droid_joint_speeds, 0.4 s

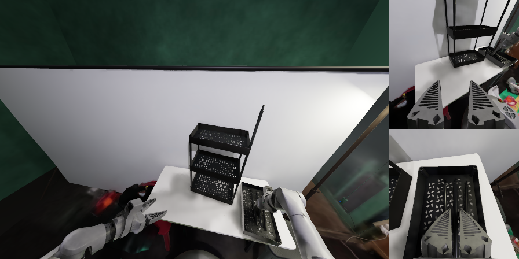R joints -50 -11 18 -83 10 -64 1, 462 -443 26, 35 -12 -93, -33 -94 0, 23. L joints 97 28 -15 -120 -9 16 -37, 375 217 203, 63 -50 -59, -63 -78 0, 89. Base. Camera 55 22 884, 87 0 -49, 0 -100 1

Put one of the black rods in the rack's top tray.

[0.01, 0.00, 0.00, 0.01, -0.01, 0.01, 0.00, 0.81, 0.00, 0.00, 0.00, 0.00, 0.00, 0.00, 0.00, 0.25, 0.000, 0.000, 0.000]
